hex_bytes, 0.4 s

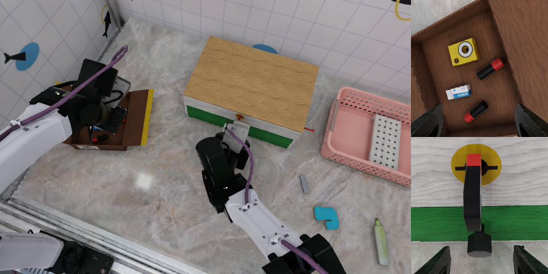R 80 687 289, 29 47 83, 94 2 -34, 47. L -263 627 330, -15 88 45, 88 33 -35, 54. Camera 753, 0 92 38, 100 0 0

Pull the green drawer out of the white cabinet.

7FB80283580080080081A76762A9466E06CB555679
